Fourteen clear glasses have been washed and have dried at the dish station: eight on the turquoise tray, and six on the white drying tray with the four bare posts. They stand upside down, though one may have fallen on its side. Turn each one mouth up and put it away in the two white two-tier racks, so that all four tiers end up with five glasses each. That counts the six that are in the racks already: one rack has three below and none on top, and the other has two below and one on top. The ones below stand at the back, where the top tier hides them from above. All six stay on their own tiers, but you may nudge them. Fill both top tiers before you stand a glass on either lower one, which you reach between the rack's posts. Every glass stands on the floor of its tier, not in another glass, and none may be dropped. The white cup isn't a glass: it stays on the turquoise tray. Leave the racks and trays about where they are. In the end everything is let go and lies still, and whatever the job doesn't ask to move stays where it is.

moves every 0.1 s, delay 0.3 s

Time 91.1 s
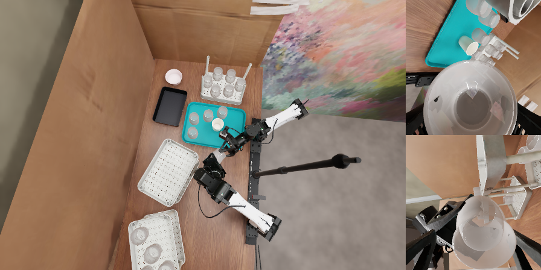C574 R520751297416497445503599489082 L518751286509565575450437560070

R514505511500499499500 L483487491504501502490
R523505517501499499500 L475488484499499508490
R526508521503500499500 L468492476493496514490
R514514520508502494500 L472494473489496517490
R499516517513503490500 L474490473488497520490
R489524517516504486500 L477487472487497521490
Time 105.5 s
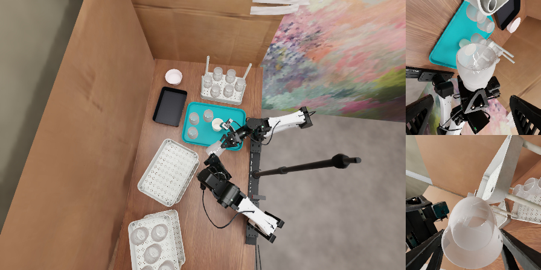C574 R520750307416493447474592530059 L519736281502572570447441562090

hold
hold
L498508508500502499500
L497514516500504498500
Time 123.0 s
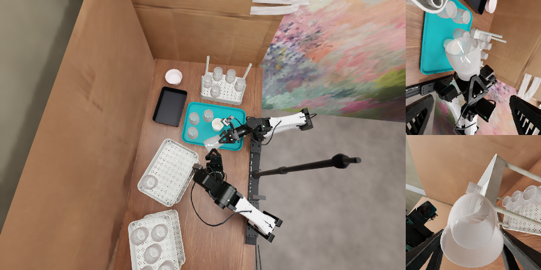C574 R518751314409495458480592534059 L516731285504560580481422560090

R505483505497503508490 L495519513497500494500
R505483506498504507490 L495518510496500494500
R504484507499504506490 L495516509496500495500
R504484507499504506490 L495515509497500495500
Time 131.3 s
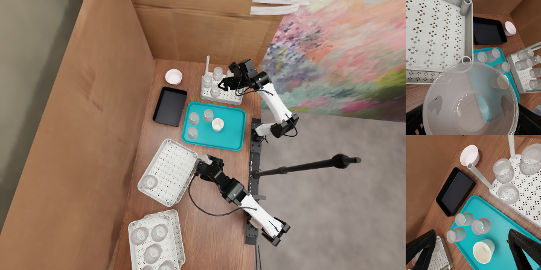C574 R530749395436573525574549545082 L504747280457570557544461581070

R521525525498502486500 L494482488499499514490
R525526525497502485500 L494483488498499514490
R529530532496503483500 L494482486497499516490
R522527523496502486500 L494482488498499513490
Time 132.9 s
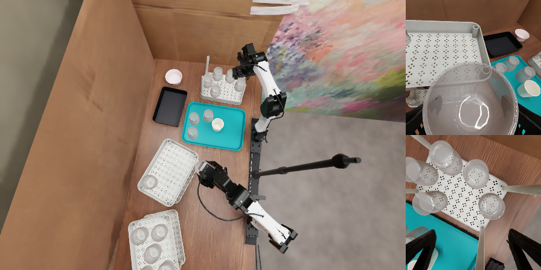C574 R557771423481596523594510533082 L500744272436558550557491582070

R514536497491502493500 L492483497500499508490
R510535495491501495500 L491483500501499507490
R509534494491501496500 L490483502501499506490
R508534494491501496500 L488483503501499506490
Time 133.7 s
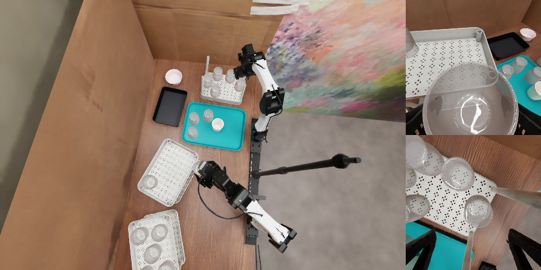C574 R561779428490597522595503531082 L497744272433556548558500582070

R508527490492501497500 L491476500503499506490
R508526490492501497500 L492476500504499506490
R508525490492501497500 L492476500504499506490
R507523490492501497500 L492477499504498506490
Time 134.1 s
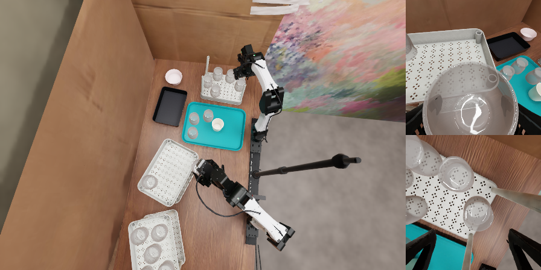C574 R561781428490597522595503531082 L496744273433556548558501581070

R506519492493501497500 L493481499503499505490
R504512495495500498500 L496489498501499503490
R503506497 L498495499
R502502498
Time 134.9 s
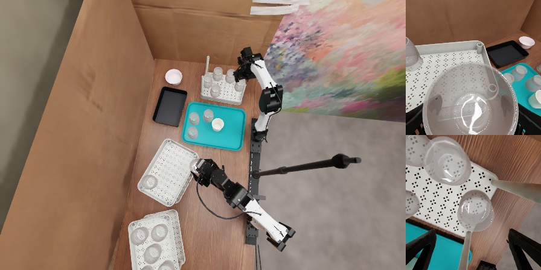C574 R563787426493599515595503530082 L494738274430551550558501581070

hold
R500506500 L489501503
R500511500500501500500 L480503506501499500490
R500513502 L469507511
R500511504 L466511516
R500508504 L470509516
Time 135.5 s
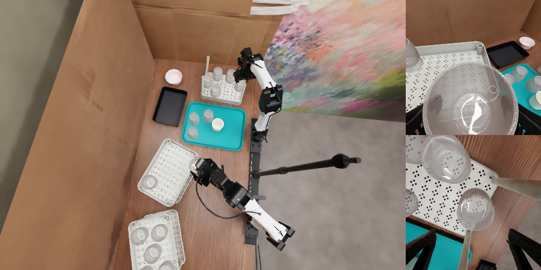C574 R563788425493599514595503530082 L492738274429550549557501582070

R500507503 L472510517
R500507504 L470509518501503500490
R500507504 L470508518501503500490
R500508504 L469513518501503500490
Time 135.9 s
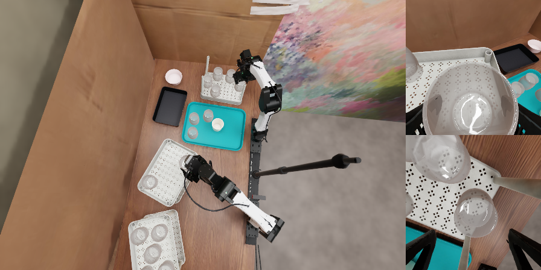C574 R563792425493599513595502530082 L480742278428551546555502584070

R500508504 L468515519501503499490
R501507504 L472512517501503499490
R500508504 L472513517501503499490
R500509504 L471512518501503500490
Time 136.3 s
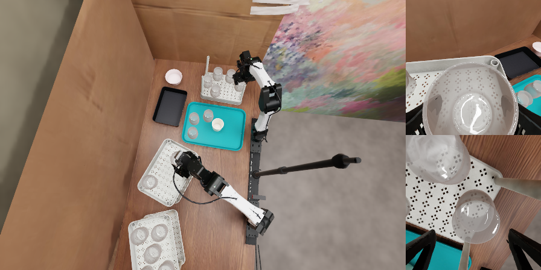C574 R563795426493599514595502530082 L468746284427551547555502583070

R500511504 L476515516501503500490
R500512504 L482521511
R500511505 L494523507500503498490
R499509505 L502523505500503498490
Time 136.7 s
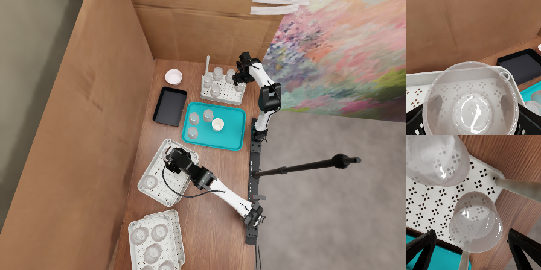C574 R563798426493599514595502530082 L458751289428551547555502583070

R500504505 L506516504500503498490
R500500504 L509513504500503497490
R500498504502501500485 L509508504500503497490
R500498504502501501485 L508507503500503497490
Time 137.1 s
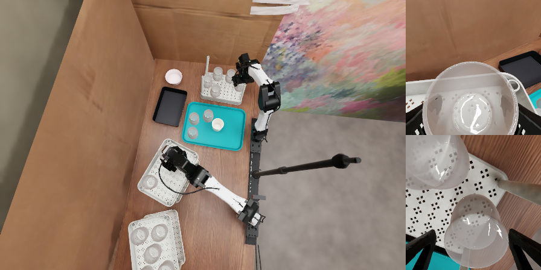C574 R563802427493599513595502530082 L453755291427549547556502583070

R500498504502501501493 L507507502500502497490
R499498504 L507507502500502497490
R499498504 L507507502500502498490
R499498503 L507506502500502498490
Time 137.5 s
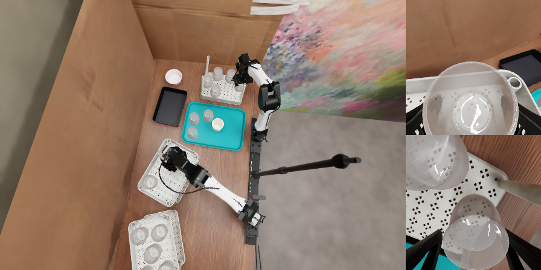C574 R563802427493599513595502530068 L453756291427550547556502583070

R500498502501501500474 L507507502500502497514
R500498501501501500474 L506505502500502498510
R499498501501501501483 L506505501500502498507
R499498501500500501483 L505504500
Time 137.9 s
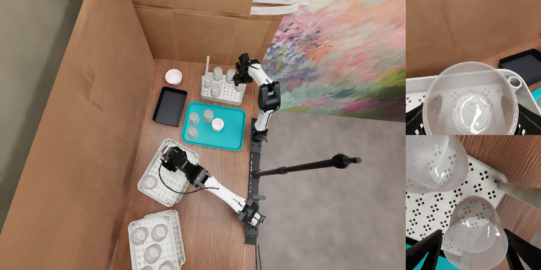C574 R563802428493599514595502530063 L454756291428550547556502583071

R499498501500500501482 L503501500
R499498501 L502497500
R498483503502500501490 L509491494
R498469506504500501490 L515486490
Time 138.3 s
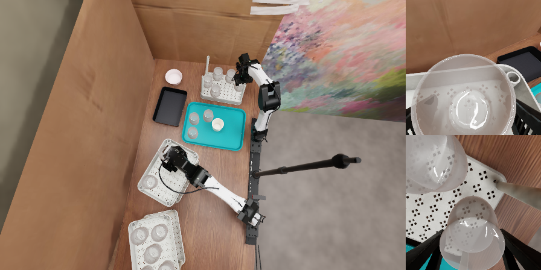C574 R563802428494599514595502530059 L455758292429551549557501582080

R497465509506500502490 L515487490
R494454512508500503490 L516485489
R492445507507500504490 L518488487
R492445507507499504490 L517493488
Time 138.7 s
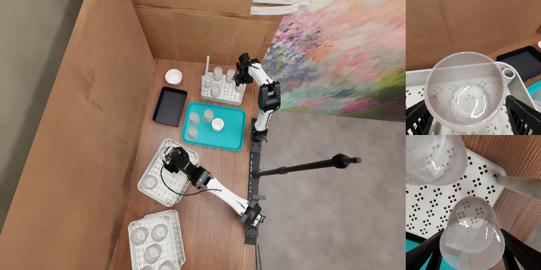C574 R564801426494599512596502529059 L458755290429551549557501582080

R483446504509499507490 L515494492502500496500
R475447497509498510490 L514497495505500493500
R470445491509497512490 L515501497507500490500
R471448493510497511490 L511503498507499490500
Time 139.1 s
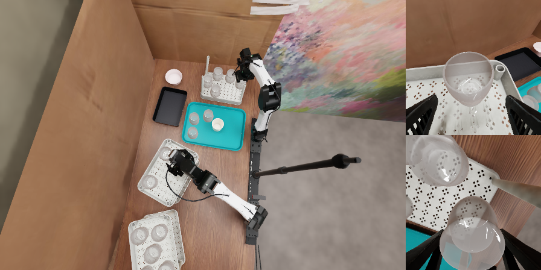C574 R563790427493599512596503528059 L464748285429550550558501582080

R469447490511497512490 L509502498507499490511
R469447485510497513490 L509502499508499489511
R467445481509497514490 L510501500508500489506
R473452486509497512490 L506500500507500492500
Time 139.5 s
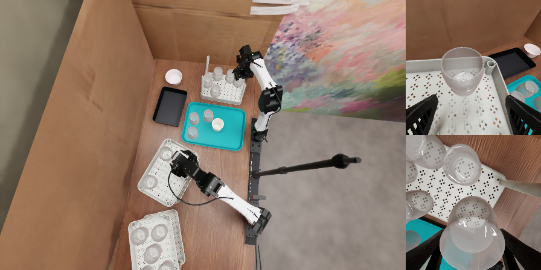C574 R558782425487598515595508529059 L469747285433552553558492581083

R473453484509497513490 L506499499507499492500
R472454479508497514490 L506499498507499490500
R467450474508497516490 L508500498507499489500
R473456479508497514490 L503499498506499492500
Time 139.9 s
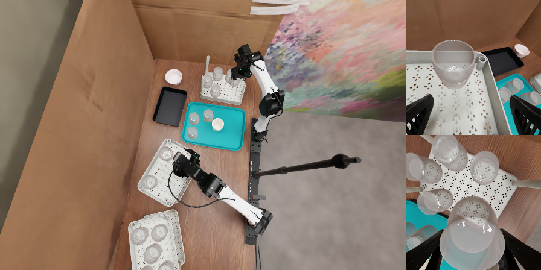C574 R551773421478596518594515530059 L473747286438554558558482579090

R473460475506497515490 L504492499508499493500
R471464471504497516490 L506489499509499492500
R469466467504496517490 L507487499509499491500
R468466462503496518490 L508487499509499490500
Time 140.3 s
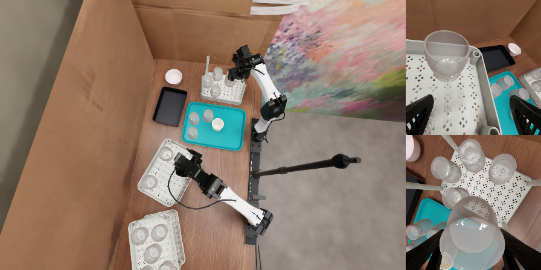C574 R545765415469593521592524532059 L476747286444556561557472578090

R469468460501496519490 L507485500509499490500
R469468459501496519490 L507482500510499491500
R469469457500496520490 L508481500510499491500
R470470454498496520490 L509483499509499490500
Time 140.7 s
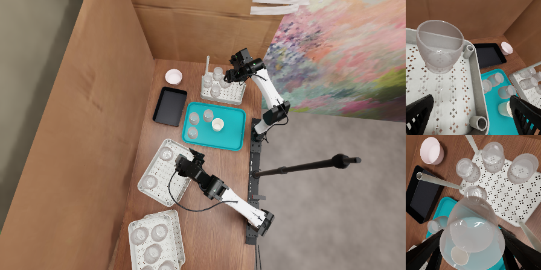C574 R537758408456587523587535534059 L480746287450558565553462575090

R472471454497496520490 L509484500509499490500
R474475452496495520490 L509485500509498490500
R475477451495495521490 L510486499509498489500
R478480452494495519490 L510486499508499489500
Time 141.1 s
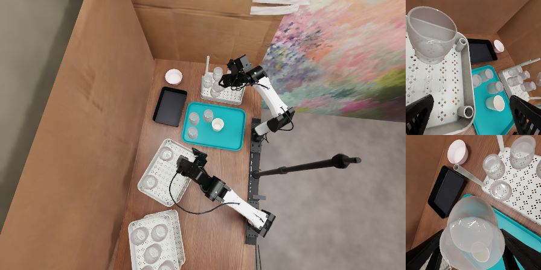C574 R528752397442578523580549536059 L485744287457558569549451572090

R479482451493494519490 L511486499508499488500
R480485449493493519490 L510486499508499488500
R483487451492493517490 L509486499508499489500
R486489450491493517490 L510484499508498489500
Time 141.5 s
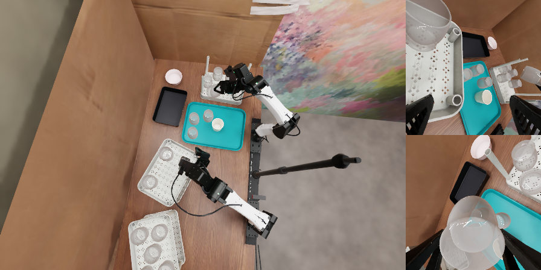C574 R521748385428567518568563537059 L490743287464558573542441569090

R487490450491493517490 L512484499508498488500
R489492451491493516490 L511484499507499489500
R492494451491494516490 L512484499507499488500
R493497451491494517490 L514484499507499487500
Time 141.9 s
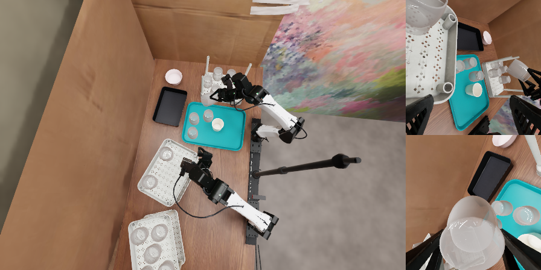C574 R514748373417555511555576536059 L494741287471559576533432565090

R497497460492496513490 L511485498507499489500
R500497462492496512490 L511484498507499489500
R500496461493496514490 L512485498507499488500
R502495462493495514490 L511487498506499488500
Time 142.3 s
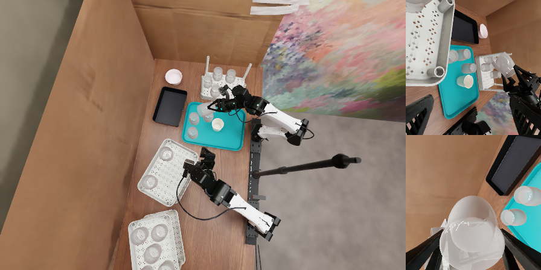C574 R510750358409541500538586533059 L500739287479558579524425562090

R506494461492495514490 L512486498506499487500
R508492461492495516490 L514486498505499485500
R508492467493495514490 L510486498505498488500
R511490469492495514490 L511488500505499487500
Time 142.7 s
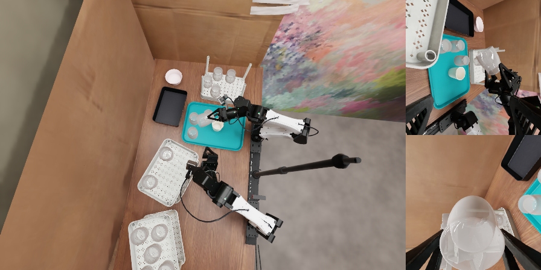C574 R509752345404528491524593528059 L505737287486556581514420558090

R512489470492496515490 L512492500505499485500
R512489476494497513490 L509495501504500487500
R512487482494498512490 L507499504503500487500
R512486485494499512490 L507504506501500487500
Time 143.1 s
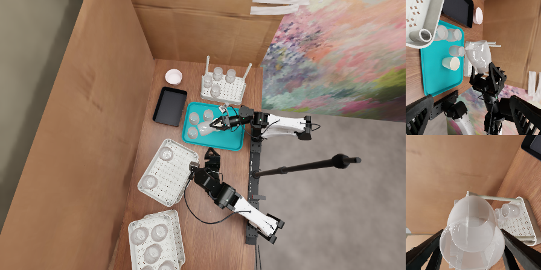C574 R511753333403512481508597522059 L510735286493555583503417555090

R513485483494498512490 L506507506500500487500
R511486488495498510490 L504508506500500488500
R510486492496499508490 L502511509500500491500
R509487494496499508490 L500513511499500493500
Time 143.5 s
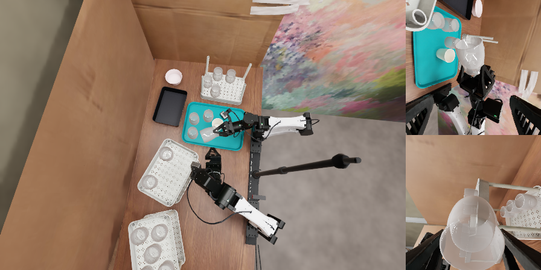C574 R514752325403500475496599516059 L513733287499553585493415553090

R510486493496499508490 L498514512498500495500
R509486493496499508490 L496513511498500496500
R509487493497499507490 L494515511498499496500
R509487494497499507490 L492518511497499496500
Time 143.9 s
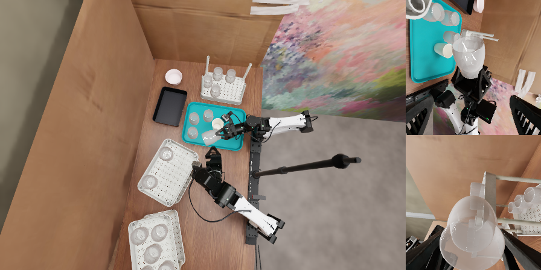C574 R516751322404493473490599511059 L515734288502552585489415552090

R509487496497499507490 L492519510497499496500
R507487498498500506490 L491518508496499496500
R505488499499500505490 L491518506496498496500
R505489499500500505490 L490517506496498496500
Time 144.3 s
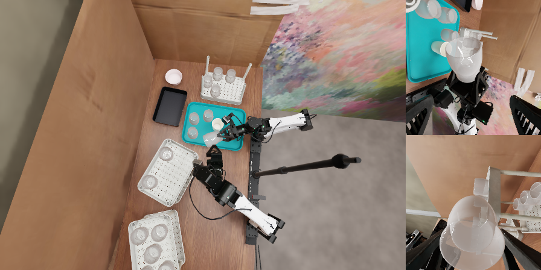C574 R517751319405489471487599507059 L516734290503551586489415551090

R505489499500500505490 L491517506496498496500
R504489499500500505490 L491516506496498497500
R503490499500500504490 L492513504497499497500
R502495500 L495508502
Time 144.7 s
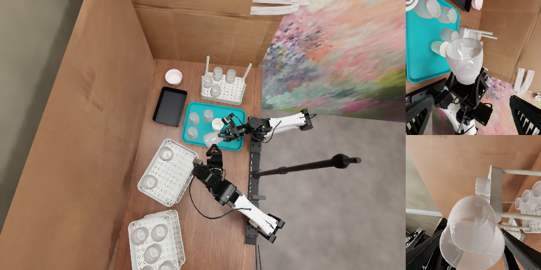C574 R518750319405488471485599506059 L516735291503551586488415551090

R501496500 L497503501
R501497500
R501498500
R501498500
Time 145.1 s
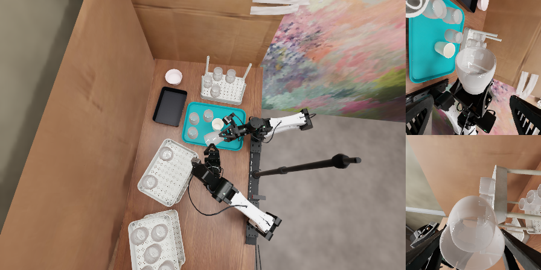C574 R519748319406485471482598505059 L514738292504554584485417554090

hold
hold
hold
hold
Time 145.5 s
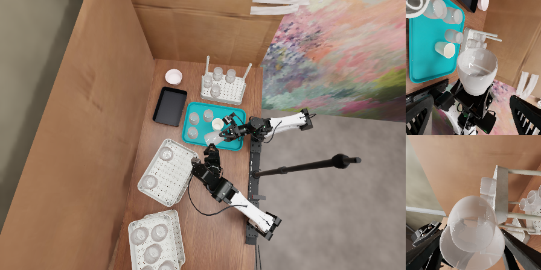C574 R519748319406484471482598506059 L514739292504554584485417554090

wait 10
L499497509501501502500
L497495518502503502500
L497502527502503502500
L500509531501503500500
L504521530498502498500
L504530528496500496500
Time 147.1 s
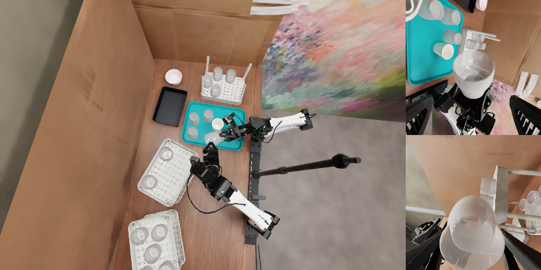C574 R519748319406484471482598506059 L513738296505553585487416553090

L503525518496499496500
L503524514496498496500
L502520514497498498500
L503515510498498498500
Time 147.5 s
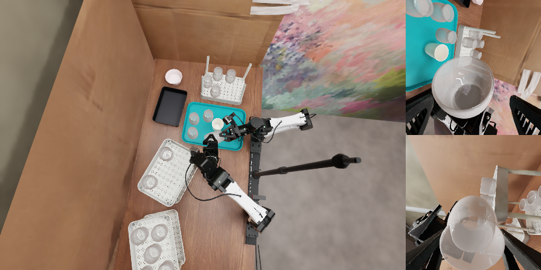C574 R519748319406484471482598506059 L513743305508552585490415552090

L504513505497498498500
L502511501497498498488
L502510500497499498487
L502509500498499498493
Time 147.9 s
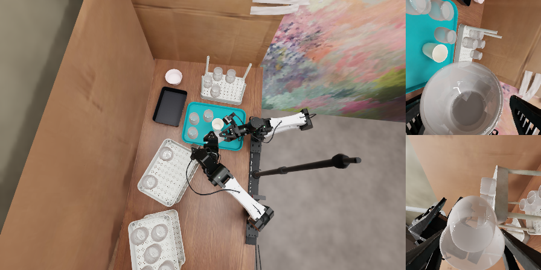C574 R519748319406484471482598506059 L514745309508552585489416552090

L502509501
L502509500
L503507500
L502504500499500500474
